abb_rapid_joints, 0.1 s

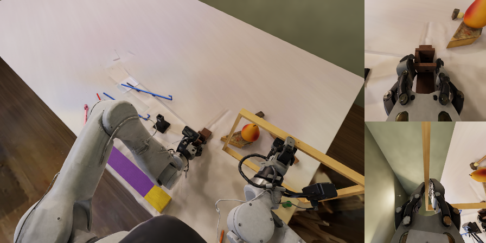R joints 19 -57 -1 -118 99 1 -80, 534 -51 384, 100 7 0, -1 1 -100, 10. L joints -22 -66 63 -111 -79 30 69, 518 216 38, 94 7 -35, 8 -100 1, 48. Camera 177 17 868, 38 33 -86, 66 -75 0
T_ROB_R: MoveAbsJ [18.7,-57.1,-0.9,-118.2,99.4,0.6,-80.4], vmax, fine, tool0;
T_ROB_R: g_MoveTo 9.6;
T_ROB_L: MoveAbsJ [-21.6,-66.3,63.4,-110.6,-78.8,29.9,69.2], vmax, fine, tool0;
T_ROB_L: g_MoveTo 47.8;

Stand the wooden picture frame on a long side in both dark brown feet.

T_ROB_R: g_MoveTo 0.0;
T_ROB_L: MoveAbsJ [-21.1,-66.5,63.5,-110.1,-78.7,29.8,69.3], vmax, fine, tool0;
T_ROB_L: g_MoveTo 4.3;
